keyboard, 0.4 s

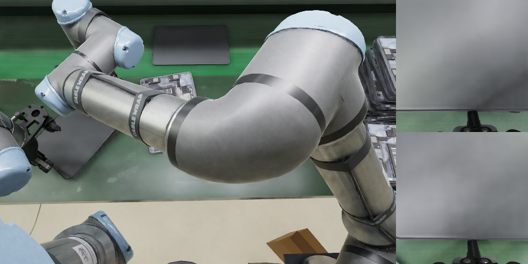R -251 714 459, 0 100 0, -84 1 54, 0. L -400 713 224, 0 100 -1, 84 0 -54, 0. Camera 747, 1 91 41, 100 -1 0

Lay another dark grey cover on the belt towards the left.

R> d1 r1 L> r1
